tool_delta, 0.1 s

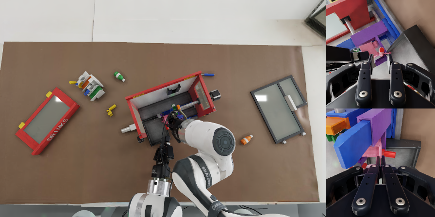R 41 773 41, -35 92 19, 31 31 -90, 3. L 26 799 -22, 15 28 95, -47 87 -19, 29. Camera 890, 2 99 14, 100 -2 0

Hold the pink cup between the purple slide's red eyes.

R500500500500500500497 L499500501500500500499
